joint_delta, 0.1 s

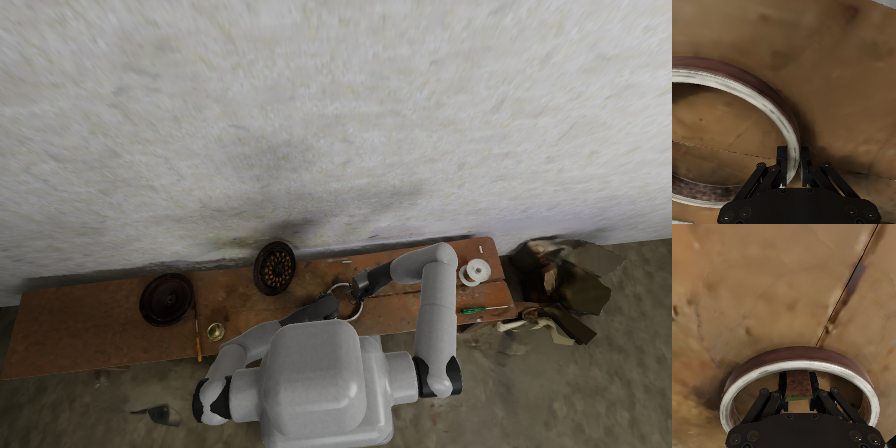R joints 75 19 -140 -85 -140 -26 -18, 294 -120 20, -3 9 -100, -93 -36 0, 16. L joints -19 11 72 -81 76 -5 -79, 253 1 20, 13 4 -99, -29 96 0, 11. Camera 43 -36 1393, 39 -3 -92, -10 -100 -1

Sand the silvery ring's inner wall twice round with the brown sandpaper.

R500499500500501498500484 L465502563497441648490489
